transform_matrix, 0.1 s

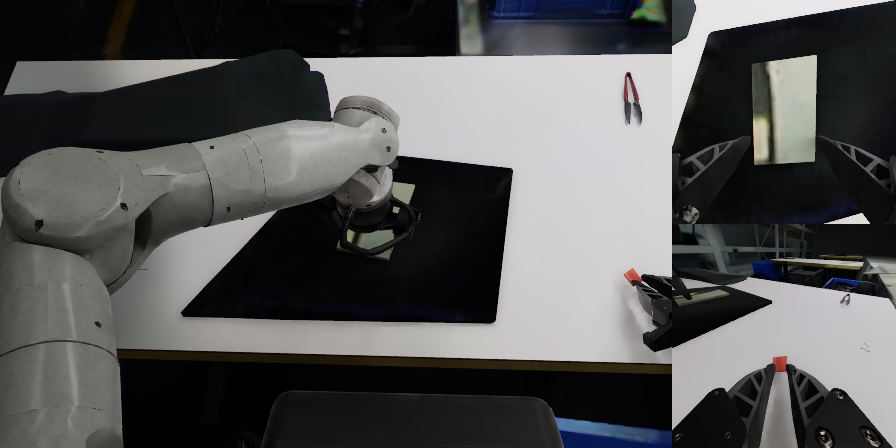R 404 -333 30, 75 43 -50, 50 -87 -1, 16. L 485 43 36, 17 -4 -98, -29 -96 -1, 81. Camera 5 8 868, 51 8 -86, 5 -100 -7
right matrix: 0.436 0.498 0.750 0.404 0.245 -0.867 0.434 -0.333 0.866 -0.006 -0.499 0.030; gripper: 0.016
left matrix: 0.943 -0.286 0.167 0.485 -0.283 -0.958 -0.043 0.043 0.173 -0.007 -0.985 0.036; gripper: 0.081

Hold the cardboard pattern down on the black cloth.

right matrix: 0.436 0.499 0.749 0.404 0.245 -0.867 0.435 -0.333 0.866 -0.006 -0.500 0.030; gripper: 0.000
left matrix: 0.898 -0.369 0.241 0.483 -0.345 -0.929 -0.134 0.047 0.273 0.037 -0.961 0.036; gripper: 0.040
